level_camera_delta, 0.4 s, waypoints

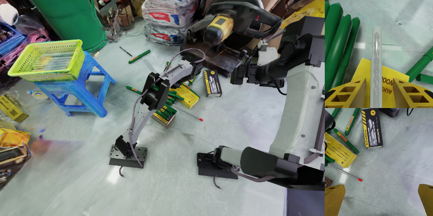R 313 389 321, 6 88 48, 99 0 -13, 94. L 24 636 533, -52 76 39, 41 -18 89, 33. Camera 712, -4 88 47, 100 5 0

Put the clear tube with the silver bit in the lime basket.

L490522504492500500497
